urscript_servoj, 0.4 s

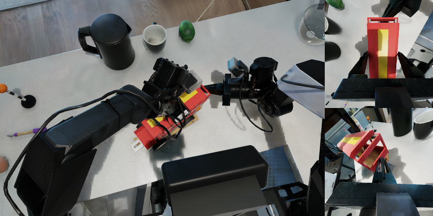R joints 9 124 -41 -66 59 -1, 385 -125 153, 28 92 -26, 79 -38 -49, 0. L joints -49 118 -96 28 6 20, 343 -30 215, 23 -44 -86, -89 -46 0, 76. Camera 169 52 816, 26 -5 -96, -18 -98 0
servoj([0.1514, 2.1565, -0.7071, -1.1597, 1.0367, -0.0222]) # right
rq_move(255) # right
servoj([-0.8591, 2.0529, -1.6723, 0.4943, 0.0977, 0.3417]) # left
rq_move(64) # left

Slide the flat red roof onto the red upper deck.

servoj([-0.8672, 2.1002, -1.7619, 0.5409, 0.0983, 0.3367]) # left
rq_move(167) # left
